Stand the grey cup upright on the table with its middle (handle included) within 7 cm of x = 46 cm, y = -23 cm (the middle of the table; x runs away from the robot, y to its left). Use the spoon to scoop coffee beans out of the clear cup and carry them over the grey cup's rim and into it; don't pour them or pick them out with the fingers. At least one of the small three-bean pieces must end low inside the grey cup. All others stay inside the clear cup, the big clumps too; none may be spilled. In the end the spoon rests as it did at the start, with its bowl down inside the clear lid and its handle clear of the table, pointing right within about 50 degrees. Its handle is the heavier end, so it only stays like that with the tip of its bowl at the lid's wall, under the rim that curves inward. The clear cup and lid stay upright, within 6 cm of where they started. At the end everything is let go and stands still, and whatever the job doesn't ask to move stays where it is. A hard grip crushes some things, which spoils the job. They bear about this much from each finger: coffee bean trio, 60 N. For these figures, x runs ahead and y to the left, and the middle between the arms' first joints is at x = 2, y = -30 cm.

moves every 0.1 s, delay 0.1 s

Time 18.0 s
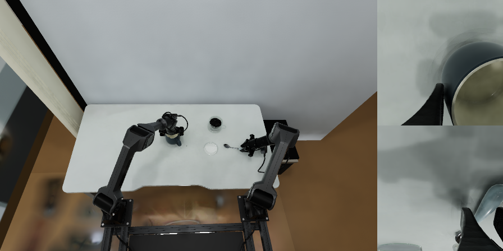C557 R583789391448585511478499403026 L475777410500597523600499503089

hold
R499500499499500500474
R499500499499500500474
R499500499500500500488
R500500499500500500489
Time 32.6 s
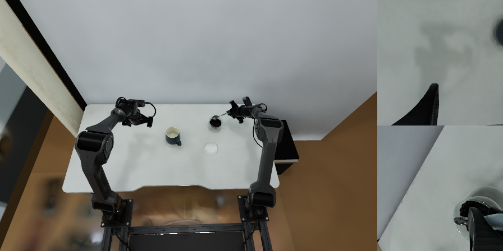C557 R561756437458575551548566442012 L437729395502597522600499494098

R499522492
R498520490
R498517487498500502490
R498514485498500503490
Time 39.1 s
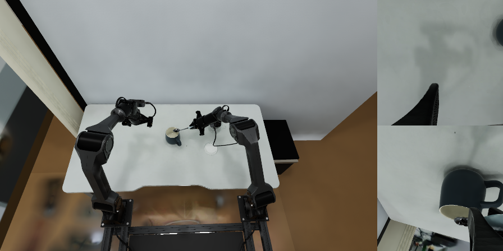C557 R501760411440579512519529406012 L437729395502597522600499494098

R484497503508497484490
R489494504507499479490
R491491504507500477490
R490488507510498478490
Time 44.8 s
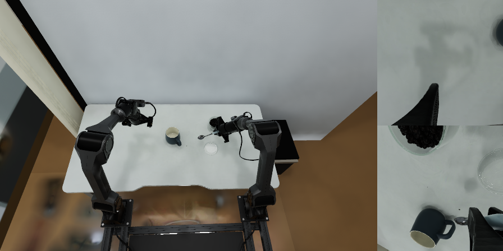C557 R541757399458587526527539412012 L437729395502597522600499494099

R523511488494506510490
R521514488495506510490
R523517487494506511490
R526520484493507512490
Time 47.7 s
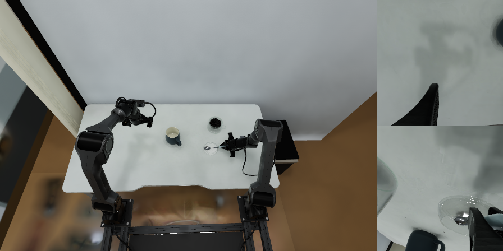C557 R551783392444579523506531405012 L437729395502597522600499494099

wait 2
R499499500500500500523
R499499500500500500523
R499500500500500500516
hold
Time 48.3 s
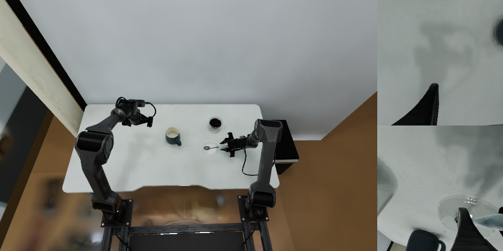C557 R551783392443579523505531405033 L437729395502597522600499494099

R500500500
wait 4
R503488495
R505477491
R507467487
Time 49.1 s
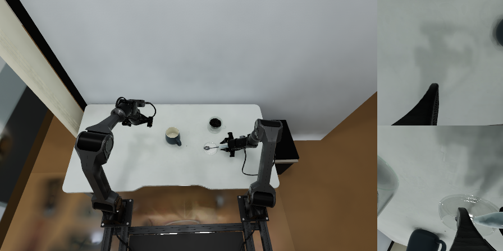C557 R551782392443579523505531405033 L437729395502597522600499494099

R510463486
R512460484
R513457483
R513457483
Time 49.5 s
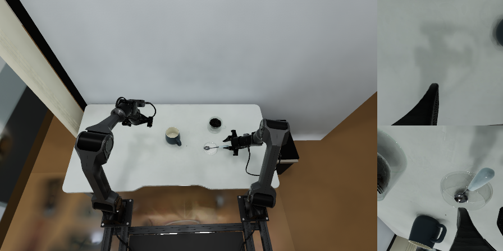C557 R554768388443579524505532405033 L437729395502597522600499494099

R513458483
R509473487
R505487491
R503496493
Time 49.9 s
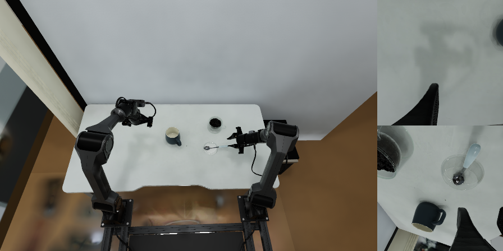C557 R557757385443579523505532405033 L437729395502597522600499494099

R502499495
R501499497
R501499498
hold
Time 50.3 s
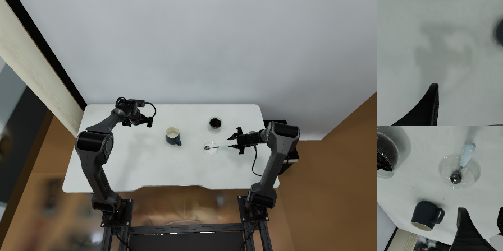C557 R557757384443579523505531405033 L437729395502597522600499494099

hold
hold
hold
hold
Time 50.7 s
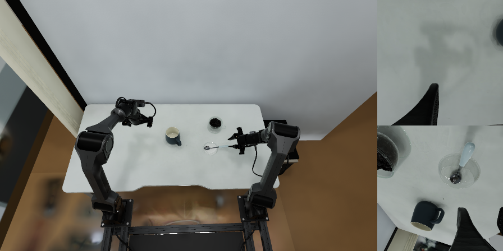C557 R558757384443579523505531405033 L437729395502597522600499494099

hold
hold
hold
hold
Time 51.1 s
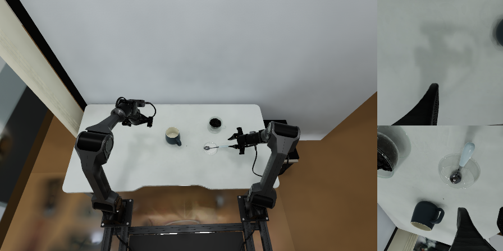C557 R558757384443579523505531405033 L437729395502597522600499494099

hold
hold
hold
hold
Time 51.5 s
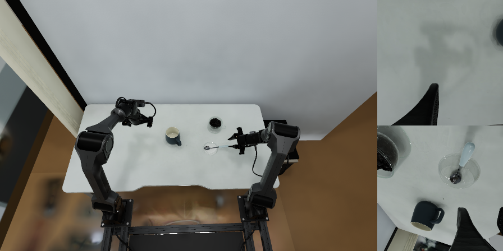C557 R558757384443579523505531405033 L437729395502597522600499494099

done
